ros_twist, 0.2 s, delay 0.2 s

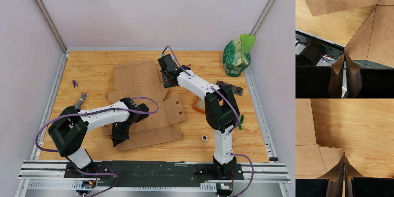R 437 -85 75, 57 3 -82, 17 -98 8, 2. L 110 178 71, -7 40 -91, 0 -92 -40, 2. Camera -162 10 956, 50 2 -87, 1 -100 -1

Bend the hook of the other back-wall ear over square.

right_twist: {linear: {x: 0.000, y: 0.009, z: -0.001}, angular: {x: -0.41, y: -0.08, z: -0.22}}
right_gripper: {position: 0.000}
left_twist: {linear: {x: 0.001, y: 0.004, z: -0.003}, angular: {x: 0.00, y: 0.12, z: 0.00}}
left_gripper: {position: 0.000}
